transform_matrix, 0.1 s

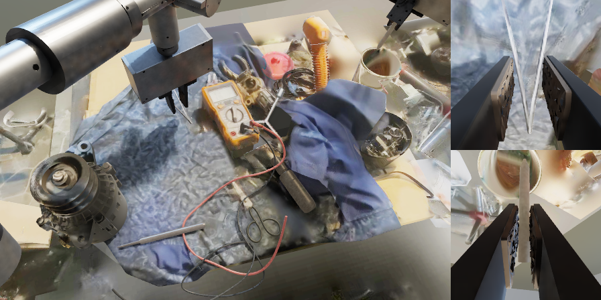R 623 -263 202, 29 -25 -92, 80 60 8, 7. L 638 170 73, 5 1 -100, 30 -95 1, 20. Camera 196 187 647, 47 -13 -87, -26 -97 0
right matrix: -0.532 0.797 0.286 0.623 0.761 0.598 -0.252 -0.263 -0.372 0.084 -0.925 0.202; gripper: 0.007
left matrix: 0.952 0.303 0.053 0.638 0.303 -0.953 0.009 0.170 0.053 0.007 -0.999 0.073; gripper: 0.020

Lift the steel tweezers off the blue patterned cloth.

right matrix: -0.533 0.821 0.205 0.624 0.770 0.571 -0.284 -0.285 -0.350 0.007 -0.937 0.175; gripper: 0.000
left gripper: 0.018
